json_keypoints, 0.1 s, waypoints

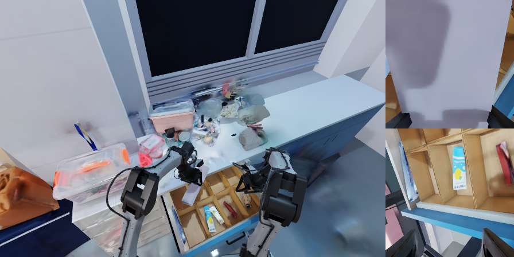R 263 -269 102, -8 61 -79, 6 -79 -61, 56. L 347 -61 49, -17 -42 -89, -49 -75 44, 55. Camera -83 -31 886, 70 -3 -71, -7 -100 -2
{"right": {"points": [272.1, -342.7, 196.9, 260.8, -239.6, 125.6, 265.4, -299.2, 79.0]}, "left": {"points": [366.4, -10.4, 155.7, 328.0, -88.6, 65.1, 365.0, -32.6, 31.9]}}

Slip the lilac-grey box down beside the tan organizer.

{"right": {"points": [243.6, -316.4, 211.2, 239.5, -208.5, 146.4, 240.9, -265.6, 96.0]}, "left": {"points": [341.9, -23.2, 161.8, 318.0, -114.2, 80.7, 338.5, -64.9, 44.9]}}
